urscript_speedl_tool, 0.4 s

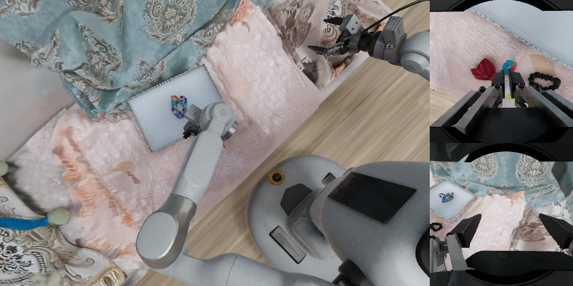R 313 863 448, -70 55 45, 53 -1 85, 98. L -51 1077 128, -19 98 -10, 54 19 82, 10. Camera 1143, 0 99 12, 100 0 0

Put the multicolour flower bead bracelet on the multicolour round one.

speedl(in_tool([0.000, 0.000, 0.000, 0.00, 0.00, 0.00]), a=5) # right
rq_move(0) # right
speedl(in_tool([0.112, 0.018, -0.033, -0.48, 0.10, -0.43]), a=5) # left
rq_move(249) # left
